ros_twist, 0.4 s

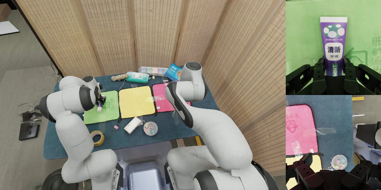R 332 -253 306, -1 1 -100, -100 1 1, 85. L 534 329 21, 0 0 -100, 1 -100 0, 32. Camera -138 -8 1153, 54 -2 -84, -6 -100 -2

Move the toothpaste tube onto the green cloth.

right_twist: {linear: {x: 0.000, y: 0.000, z: 0.000}, angular: {x: 0.00, y: 0.00, z: 0.00}}
right_gripper: {position: 0.085}
left_twist: {linear: {x: 0.001, y: 0.004, z: 0.001}, angular: {x: 0.00, y: 0.00, z: 0.00}}
left_gripper: {position: 0.000}
